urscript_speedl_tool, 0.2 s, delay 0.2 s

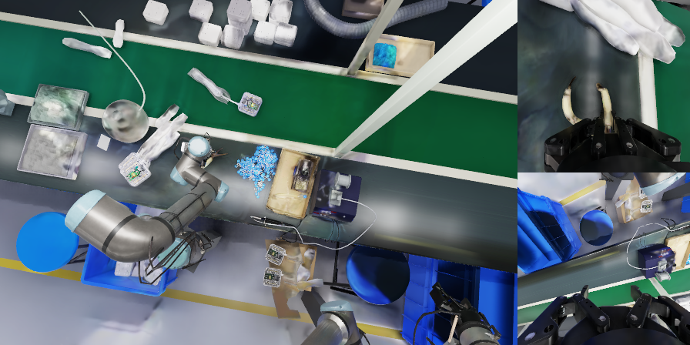R 575 910 -214, 24 87 42, -87 -1 49, 88. L -255 1312 315, -10 98 15, 18 -13 98, 17. Camera 1338, 0 99 17, 100 0 0

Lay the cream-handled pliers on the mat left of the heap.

speedl(in_tool([0.000, 0.000, 0.000, 0.00, 0.00, 0.00]), a=5) # right
rq_move(0) # right
speedl(in_tool([-0.001, -0.001, 0.009, 0.00, 0.00, 0.00]), a=5) # left
rq_move(255) # left
